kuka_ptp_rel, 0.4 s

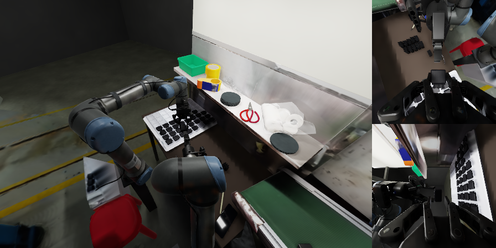R joints -29 -123 -126 71 95 89, 394 205 254, 39 92 2, 1 2 -100, 40. L joints -68 -82 -103 -98 76 135, 414 257 274, -12 -30 -95, -92 39 0, 43. Camera 74 -312 972, 37 59 -71, 85 -53 0

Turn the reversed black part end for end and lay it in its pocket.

R: PTP_REL {A1 0.35, A2 -1.83, A3 4.68, A4 -2.67, A5 -0.16, A6 -0.01}
R: GRIP(40.3)
L: GRIP(2.4)
